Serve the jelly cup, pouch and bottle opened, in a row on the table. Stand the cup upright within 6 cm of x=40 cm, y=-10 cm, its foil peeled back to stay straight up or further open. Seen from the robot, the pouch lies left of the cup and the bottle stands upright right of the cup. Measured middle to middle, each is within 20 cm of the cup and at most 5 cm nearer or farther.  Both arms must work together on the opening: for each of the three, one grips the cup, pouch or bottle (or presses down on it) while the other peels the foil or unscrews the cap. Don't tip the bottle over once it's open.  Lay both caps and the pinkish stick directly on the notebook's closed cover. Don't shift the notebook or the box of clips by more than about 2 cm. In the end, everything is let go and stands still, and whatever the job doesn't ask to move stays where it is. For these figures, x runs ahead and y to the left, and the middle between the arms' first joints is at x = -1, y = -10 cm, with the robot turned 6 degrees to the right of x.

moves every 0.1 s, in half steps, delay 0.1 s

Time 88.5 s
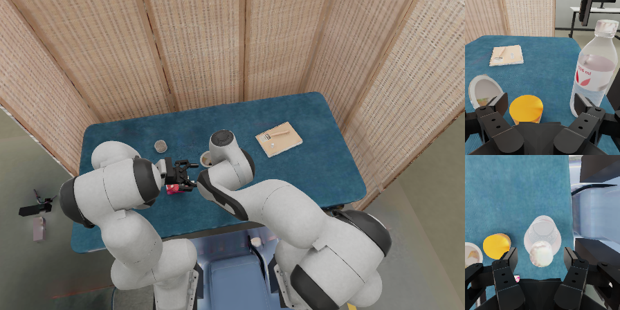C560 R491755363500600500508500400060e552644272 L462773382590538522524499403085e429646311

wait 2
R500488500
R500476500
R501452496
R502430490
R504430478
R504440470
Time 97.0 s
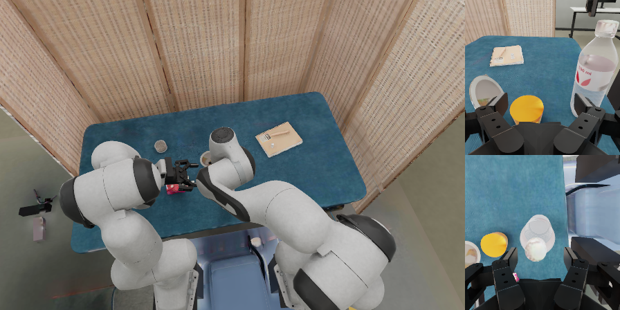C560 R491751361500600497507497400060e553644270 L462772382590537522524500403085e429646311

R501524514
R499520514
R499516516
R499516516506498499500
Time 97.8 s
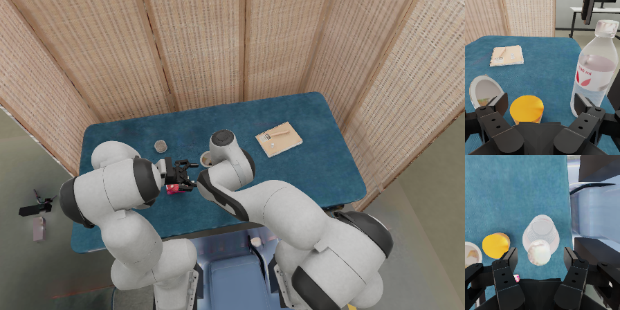C560 R491754362500600499507499400060e552644271 L462772382590537522524500403085e429646311

hold
hold
hold
hold
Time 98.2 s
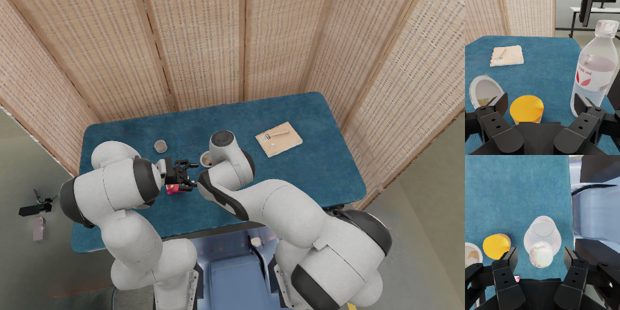C560 R491755363500600500508500400060e552643272 L462772382590537522524500403085e429646311

R500498500500500500460
R500496500500500500460
R500498500500500500460
R500498500500500500460
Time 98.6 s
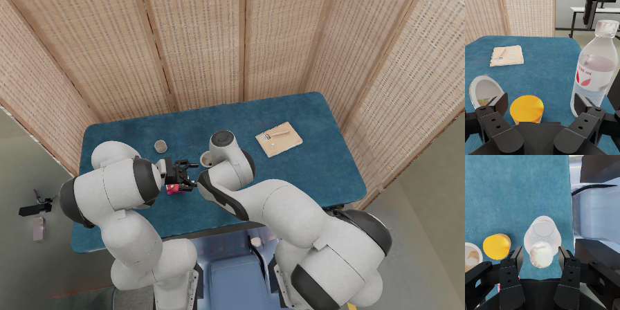C560 R491755363500600500508500400041e552643272 L462772382590537522524500403085e429646311

R500498500500500500464
R500498500500500500470
R500488500500500500470
R500478500500500500470
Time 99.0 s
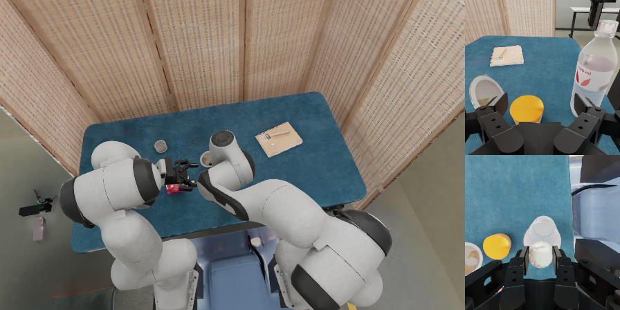C560 R491755363500600500508500400030e552643272 L462772382590537522524500403085e429646311

R508462514
R517448528
R531446553
R541450573
R543460583
R545470588496496501490 L510496502500498502500
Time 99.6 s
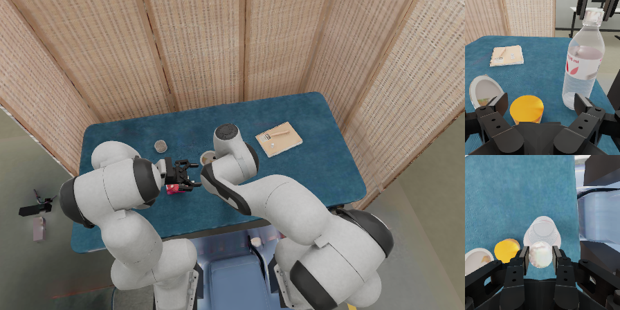C560 R496751370501600502506502400030e552643273 L462772382590537522524500403085e429646310

R541478587493494503490 L518490503499496504500
R538482591493494503490 L526486505499494506500
R525484572493494503490 L522486502499494506500
R523484573495494503490 L540476505496488509500
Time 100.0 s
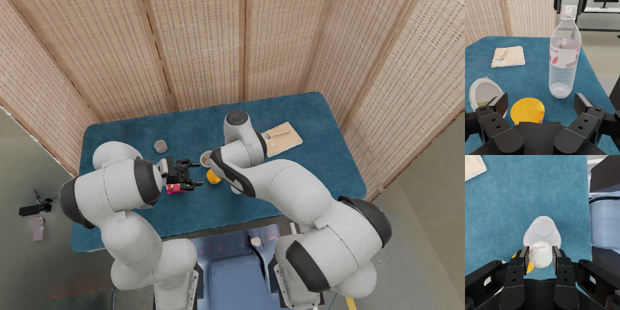C560 R504751381502600502505501400030e552642281 L464772383590538523525500403085e430646309

R526484578497494504490 L557466509492484511500
R532482587497494504490 L575456512492480513500
R523482573497494504490 L562460505492484511500
R520488567499494504490 L566470504492482513500
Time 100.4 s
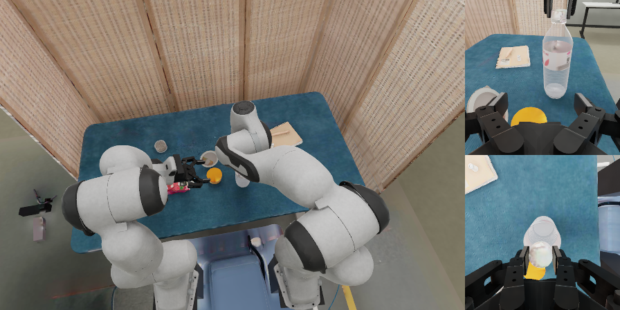C560 R510751391502600500505500400030e552641289 L472769385586541529532501405085e435644303

R515494560499494504490 L570482507489478514500
R512496555499494504490 L575490510489476514500
R508502544499494504490 L586506510490476512500
R502506535499494504490 L586520510490476512500
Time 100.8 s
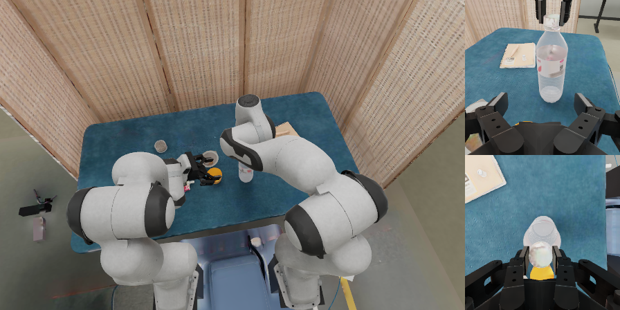C560 R513752397502600500506499400030e553641295 L481767387580547536541501409085e440642296

R497508526501494504490 L581532511490476512500
R496504522502494502490 L581536523492482511500
R496500520 L583538536494486509500
R497500516 L571534544497490506500
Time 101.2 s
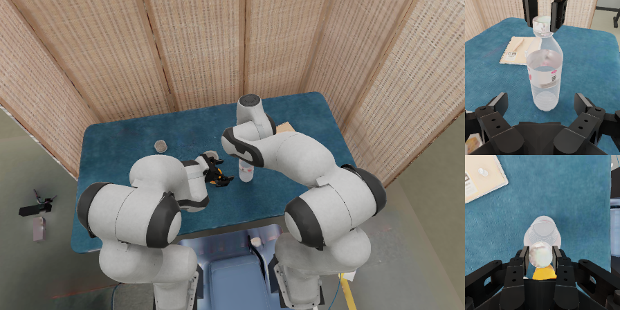C560 R514755399501600499506499400030e553642299 L494770388572554544553500415085e444642295

R497500514 L568536551497494504500
R497500514 L567534555
R497500514 L565534557
R497500514 L561530554
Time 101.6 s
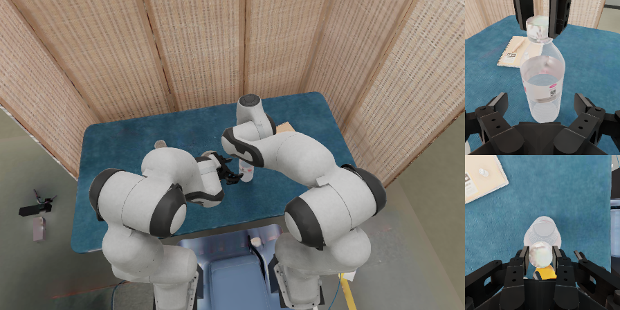C560 R514755399502600499506499400030e553642299 L504773392570555546555500417085e447644303

R497500514 L554528547
R497500514 L540524536
R497500514 L535520533
R498500512 L529518528
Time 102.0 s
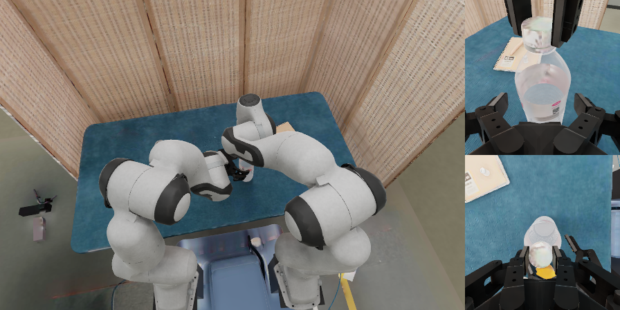C560 R514755400501600499508499400030e554642300 L510776397570555546555500417085e448646310

R497500507 L529514528
R497500504 L530514526
L528514524
L528514524
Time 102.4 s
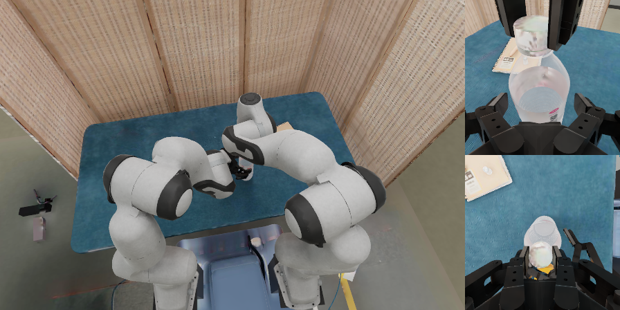C560 R513755401501600500508500400030e554642301 L513777399570555546556499417085e449648313

L526514523
L523512521
L519510518
L514510515
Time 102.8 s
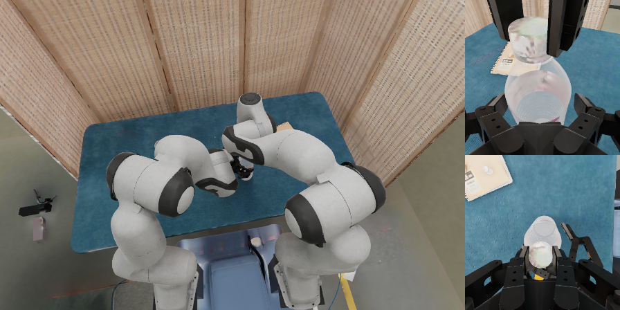C560 R513755401500600500508500400030e554642301 L515777401570555546556499417085e449649315

L512508512
L510508512
L510508512
L510506510
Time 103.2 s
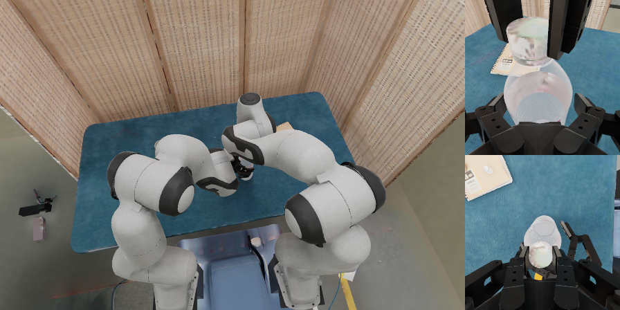C560 R513755401500600500508500400030e554642301 L515778401569555546556500417085e450649316

L507506507
L501504504
L499504504
L500504502
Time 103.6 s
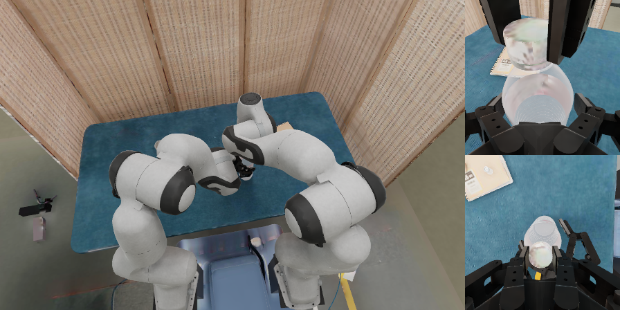C560 R513755402500600500508500400030e554642301 L517778402569556546555500417085e450650317

L500504502
L500504502
L500504502
L500504502
L500504502
L500504502
L500504502
L500504502
L500504502
L500504502
L500504502
L500504502
L498504502500500500460
L496504499500500500460
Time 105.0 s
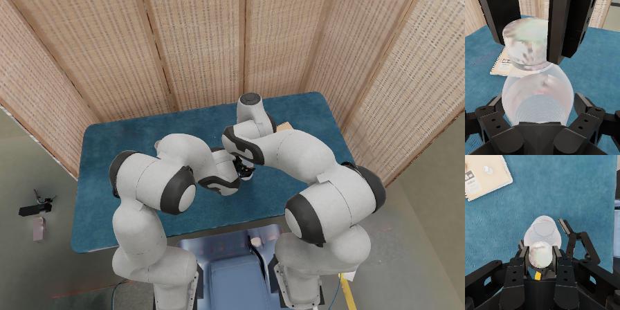C560 R513755401500600500508500400030e554642301 L516778402569556546555500417083e450650317

L496504499500500500460
L496504499500500500460
L498504498498500500460
L498504498498500500460
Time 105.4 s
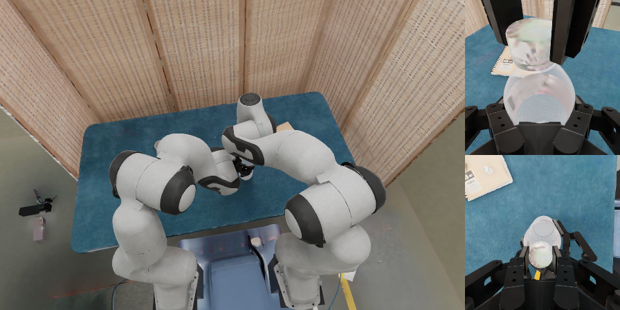C560 R513755401501600500509500400030e554642301 L516778402569556546555501417065e450650317

R500500498500454500490 L498506498498500500460
R500500498500408500490 L498508498
R500500500500374500490 L498508498
R500500498500398500490 L498508498
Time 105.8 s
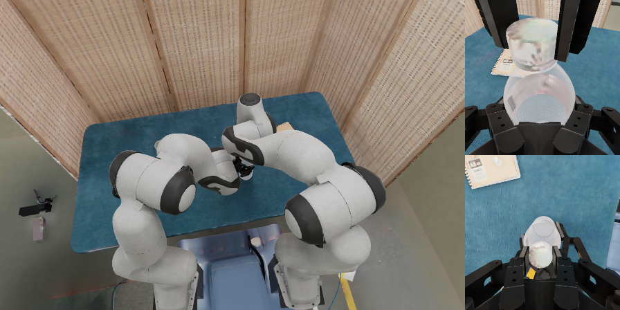C560 R513755401501600500532500405030e554642301 L516778402569556546555501417065e450650317

R500500498498390500490 L498508498
R500500498498374500490 L498508498
R500500498498360500490 L498508498
R500500498498390500490 L498508498
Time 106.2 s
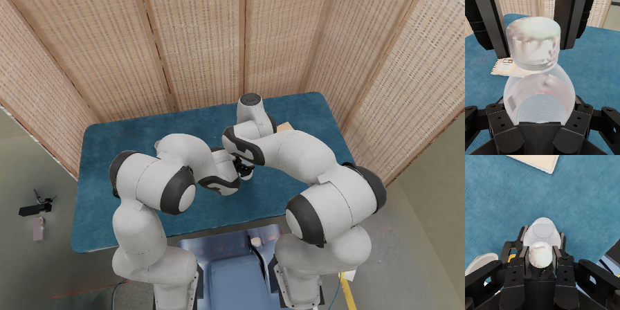C560 R513755401500600501580500440030e554642301 L516778402569556546555501417065e450650317

R500500498498386500490 L498506498
R500502498498372498490 L498506498
R502502498498358498490 L498506498
R502504498498392498490 L498506498
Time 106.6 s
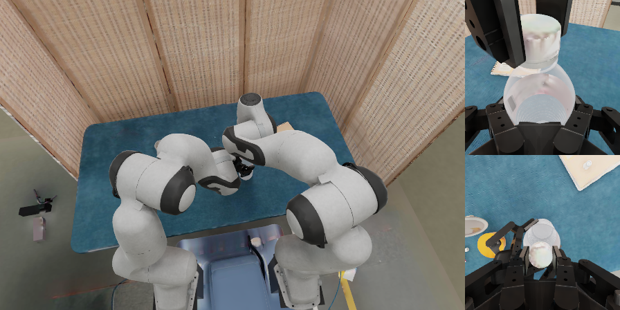C560 R513754401500600501600500497030e555642300 L516778402569556546555501417065e450650317

R503508496496386497490 L498506498
R505510497496372497490 L498506498
R505512497496358497490 L498508498
R504512499496390497490 L498506498
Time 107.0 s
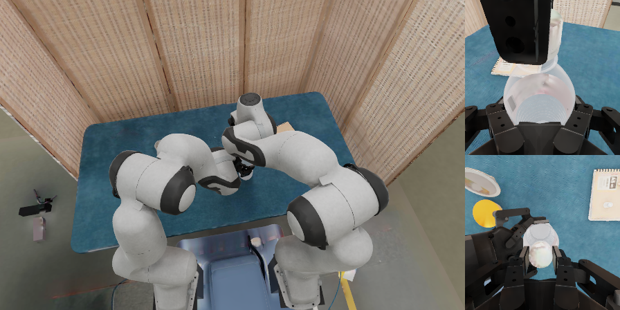C560 R512753401500600502584499555030e555642300 L516778402569556546556501417065e450650317

R504512499496386497490 L498506498
R506514499496372497490 L498506498
R506506499496384497490 L498506498
R506500499496406497490 L498506498
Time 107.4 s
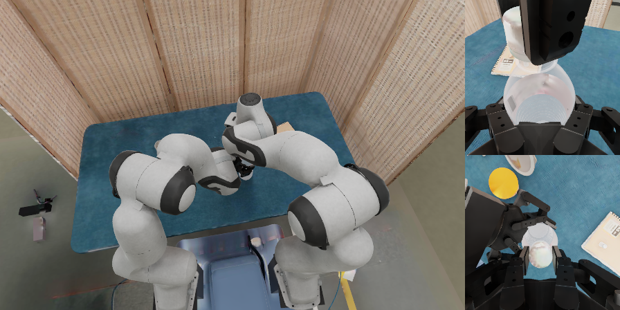C560 R512753401499600502538498593030e555641299 L516778402568556546556501417065e450650317

R506490499496430497490 L498506498
R506480499496448497490 L498506498
R506478501494462497490 L498508498
R506474501494474497490 L498508498
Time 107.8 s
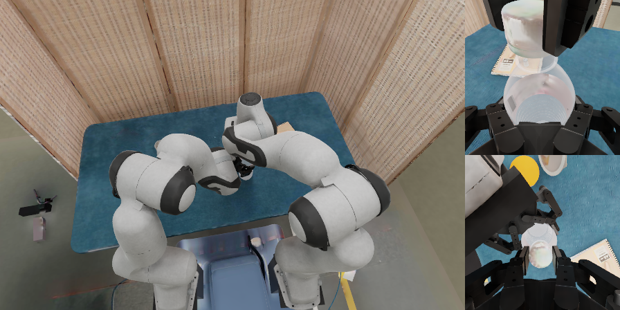C560 R512752401499600502504498600030e555641299 L516778402568556546556501417065e450650317

R506476501494482499490 L498508498
R508476501494486499490 L498508498
R513476505494488499490 L498508498
R515476505494490499490 L498508498
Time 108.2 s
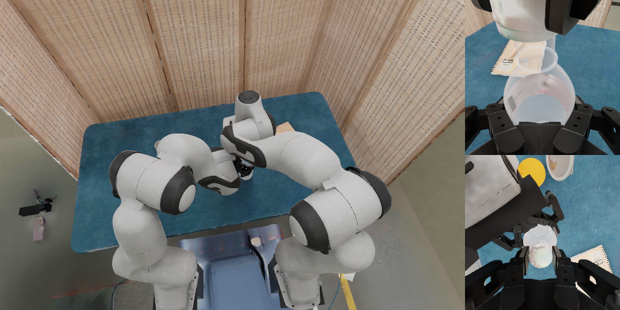C560 R511749400499600503495497600030e556641297 L516778402569556546556501417065e450650317

R515480505494492499490 L498508498
R515488505494494499490 L498508498
R515492505494496499490 L498508498
R515496505494496499490 L498508498
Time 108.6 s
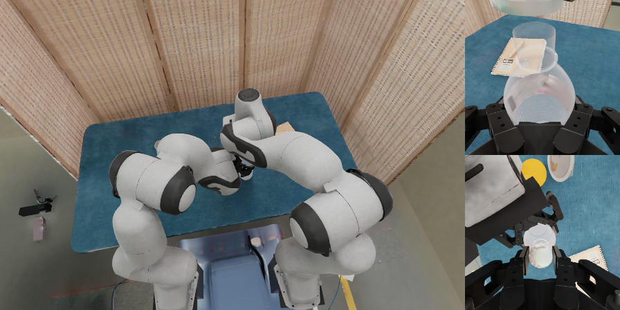C560 R511747400500600503493497600030e556641296 L516778402569556546556501417065e450650317

R515496505494496499490 L498508498
R515496505494496499490 L498508498
R513496507494498499490 L498508498
R507498505 L498508498
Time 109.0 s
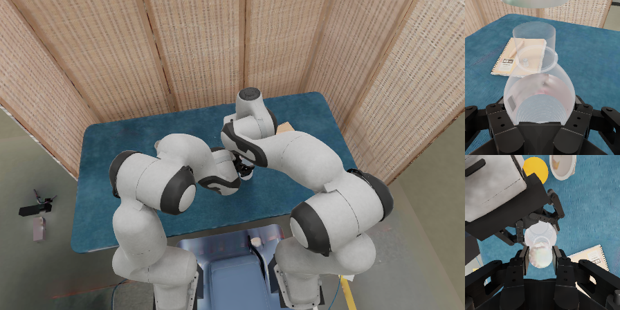C560 R512746400500600501492499600030e556641296 L516778402569556546556501417065e450650317

R501502504 L498508498
R497506504 L498508498
R495506503 L498508498
R497506504 L496508497
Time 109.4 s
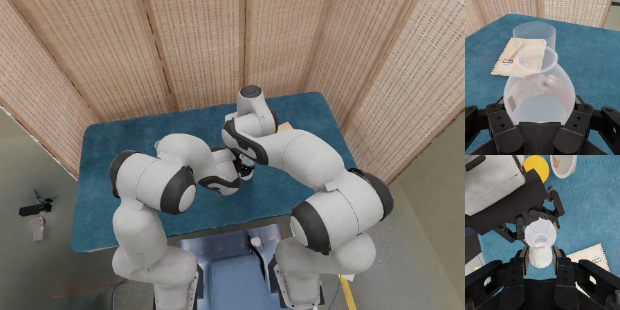C560 R513746401500600500491500600030e556641297 L516778402569556546556501417065e450650317

L496508497
L496508497
L496508497
L496508497
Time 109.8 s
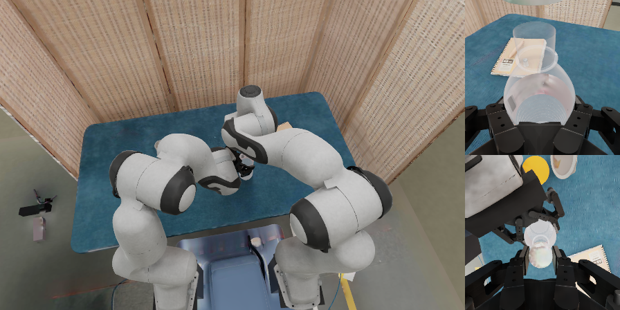C560 R513746401500600499491501600030e556641298 L516778402569556546556501417065e450650317

L496508497
R514496511 L496506497498500500520
R529494522 L496506497498500500520
R549494542 L496506497498500500520
R567496557 L496506497498500500514
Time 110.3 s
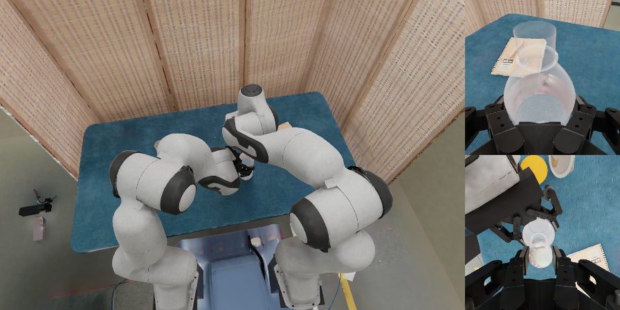C560 R514746402500600500492500600030e556641298 L516778402568556546556501417075e450650317

R573500565 L498502498498502498505
R573516567
R567532563 L502496498
R564544563 L502496498
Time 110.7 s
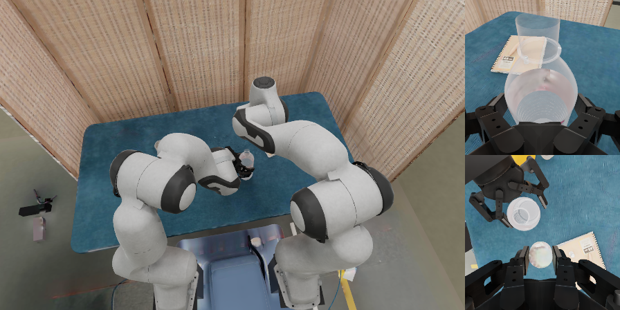C560 R525746411500600500492500600030e557642303 L516780402568557546556500417085e450650318

R542536549 L502496498
R539542550 L499494496
R541548554 L495490493
R548556560 L489488492
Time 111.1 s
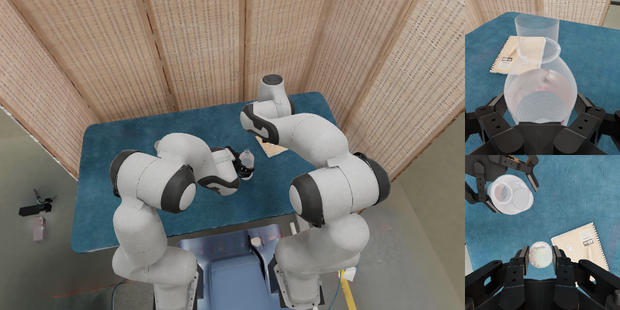C560 R533751417500600498492502600030e558643311 L516779402569557545555500416085e450650318

R541550552 L490488490
R543554555 L479480484
R544556557 L470474478
R549560562506498501490 L460466472
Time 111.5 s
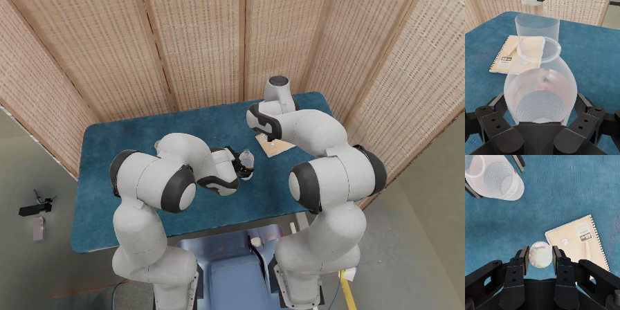C560 R540759423500600498492502600030e559646318 L515780402569557545555499416085e450650317

R541548554 L464464473
R545552555 L461458470
R546554557 L460456466
R551558563 L456454463
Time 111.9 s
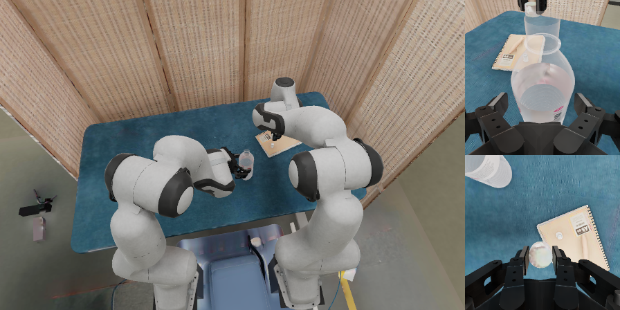C560 R547767429500600498492502600030e561649326 L511778400569557544555499416085e449648314

R541550554 L461458468
R542552557 L459456468
R544556559 L458456466
R551560564 L454454465
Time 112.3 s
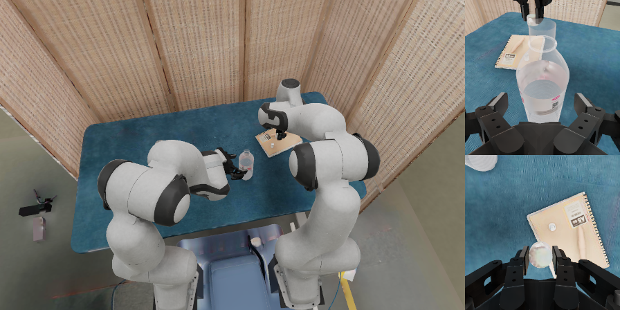C560 R553773434500600498492502600030e562652333 L507775397569557544554499416085e448646309

R542550557 L459460468
R544554559 L451454470504504499500
R545556561 L444448473505508497500
R549560564506498501490 L434444473503512496500
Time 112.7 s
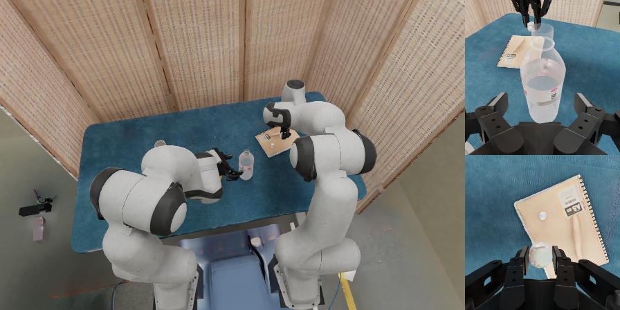C560 R561782441500600497492503600030e565658341 L502771394570557543553499415085e446644302

R539548554 L445452478503508496500
R532552549 L437446478503512494500
R526552544506498501490 L433440479503520494500
R523556541506498499490 L422434481503524493500
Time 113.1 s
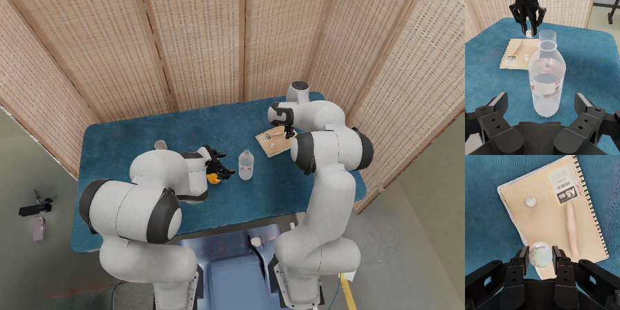C560 R566789446500600497492503600030e567664347 L495766393573556539548499412085e444642296

R516556534506498499490 L411430485505526493500
R511556527506498499490 L412430483505526493500
R506548521506498501490 L423436486503524494500
R503542519506498501490 L439442491503520494500
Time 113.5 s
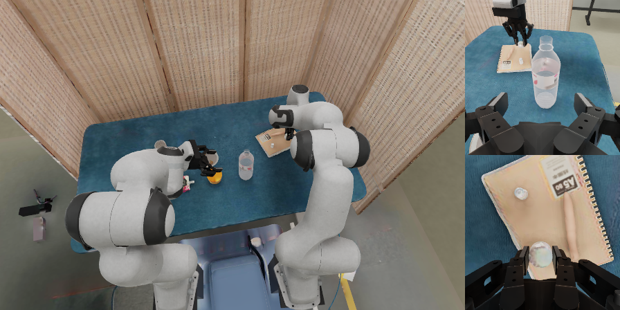C560 R569798449500600497492503600030e568669352 L481758392581553527532499405085e440641292

R503538519506498501490 L452448495503516494500
R503528517506498501490 L472462497503510496500
R503522517508498501490 L486472497502506498500
R503512517508498500490 L498480498
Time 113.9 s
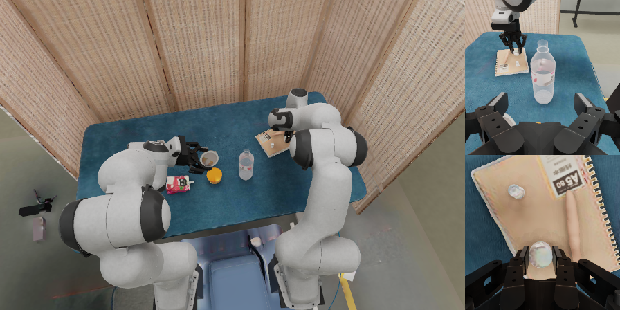C560 R569803449500600497492503600030e568672355 L474753391584551520524499403085e438641291

R503506515508498500490 L501484496
R503502515506500501490 L500484498
R502500513506500501490 L500486498
R502500513506500501520 L500486498
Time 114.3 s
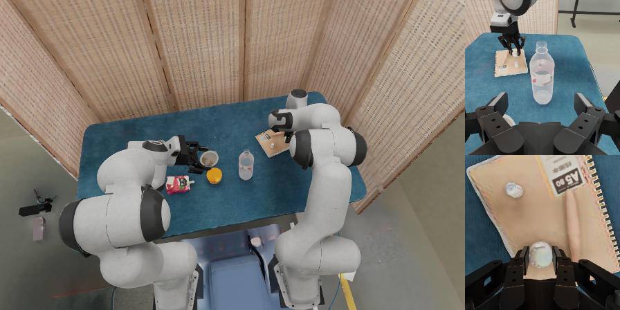C560 R569804450500600497491503600030e569673355 L474752391584551519523499403085e438641291

R502502511506500501520 L498488498
R500502510506500501520 L498490498
R501502506504500501513 L498496498
R498494502
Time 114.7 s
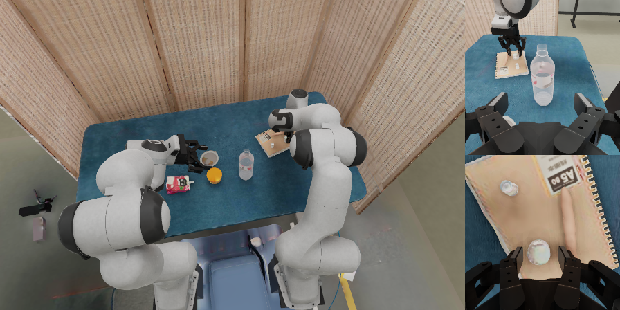C560 R569804451500600499492501600048e569673355 L474750391584550520523500403085e438641290

R496482499 L501504494
R496454499 L501504494
R498428498 L501504496
R499432494
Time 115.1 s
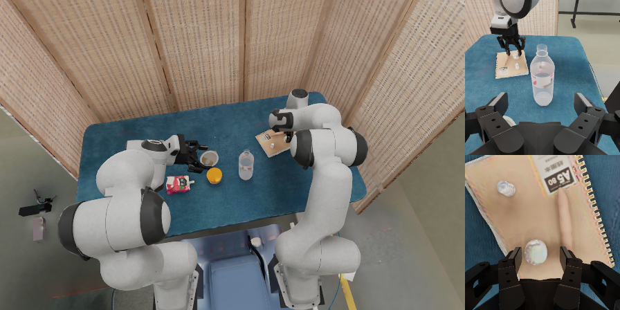C560 R569803453500600501492499600050e569673355 L474750391584550520523500403085e438641289

R501424486
R500428480494500499500
R498434477494500501500
R499440475494500501500
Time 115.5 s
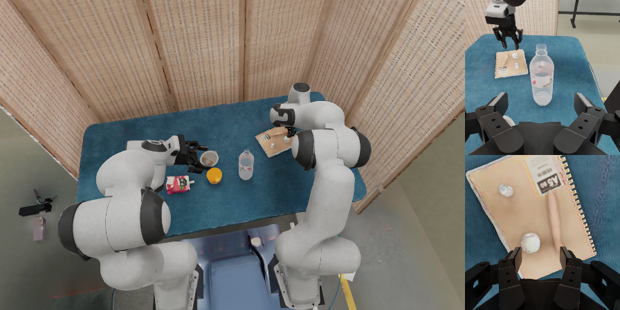C560 R569794454500600503492497600050e569669352 L474751391584550520523500403085e438641289

R497448475494500501500
R497458473492500500500
R497464473492500500500
R497468475494500501500
